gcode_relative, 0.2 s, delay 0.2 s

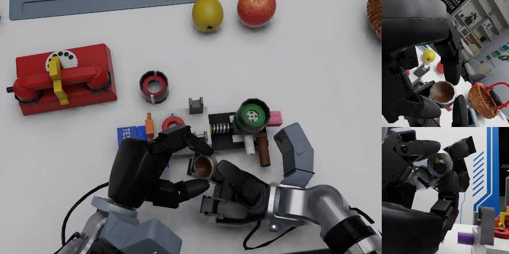R 221 -8 151, 16 51 84, 44 73 -53, 33, tips 4 63 128, 2 103 123, -41 42 60. L 216 -2 159, 7 -90 -43, -80 20 -56, 33, tips 5 -63 120, 1 -111 126, -40 -49 61. Camera 54 30 776, 34 -3 -94, -8 -100 0

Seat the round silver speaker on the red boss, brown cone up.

T1 G91 G1 X0.2 Y-0.1 Z-0.5 A0.0 B0.0 C0.0 S49.9
T1 M100 (thumb) -0.7 -4.6 0.8
T1 M100 (index) -0.8 3.3 0.6
T2 G91 G1 X-0.1 Y0.2 Z-0.2 A0.0 B0.1 C-0.2 S17.5
